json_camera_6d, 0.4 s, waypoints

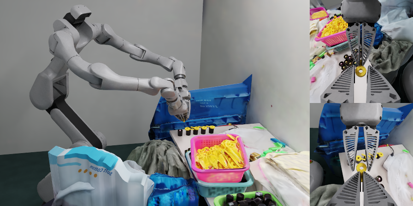R 165 91 1938, 31 50 81, 95 -19 -24, 5. L 168 78 1966, 6 89 -45, -95 19 25, 37. Camera 907, 0 -94 -34
{"right": {"position": [0.165, 0.091, 1.938], "rotation": [-0.034, -0.847, 0.531, 0.951, -0.192, -0.244], "gripper": 0.005}, "left": {"position": [0.168, 0.078, 1.966], "rotation": [-0.304, -0.415, -0.858, -0.951, 0.185, 0.247], "gripper": 0.037}}

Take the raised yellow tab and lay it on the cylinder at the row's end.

{"right": {"position": [0.165, 0.091, 1.938], "rotation": [-0.035, -0.847, 0.531, 0.951, -0.192, -0.244], "gripper": 0.000}, "left": {"position": [0.169, 0.078, 1.966], "rotation": [-0.306, -0.408, -0.860, -0.950, 0.188, 0.248], "gripper": 0.022}}
